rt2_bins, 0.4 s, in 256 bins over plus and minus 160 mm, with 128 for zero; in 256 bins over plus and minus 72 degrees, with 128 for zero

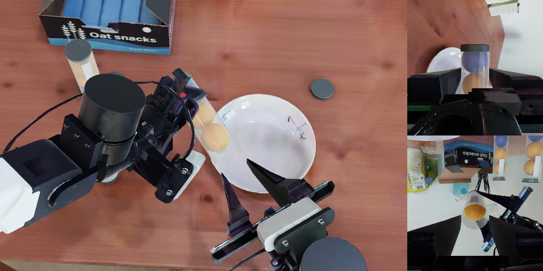R 227 -36 170, 83 53 -14, -54 84 0, 37. L 325 29 175, 66 -57 -49, 28 -42 86, 41. Camera -3 6 741, 44 1 -90, 4 -100 1

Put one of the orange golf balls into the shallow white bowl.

0 128 128 128 128 128 128 151 127 127 140 137 113 127 255
